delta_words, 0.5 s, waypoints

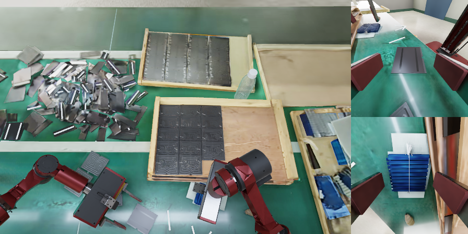R 99 759 73, 0 100 1, 32 -1 95, 76. L -153 766 21, 78 47 -42, -48 0 -88, 84. Camera 804, -1 91 42, 100 1 0

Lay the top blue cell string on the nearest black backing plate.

R down 5 tipaway 0 close 1 L down 7 near 1 tipaway 0 close 1
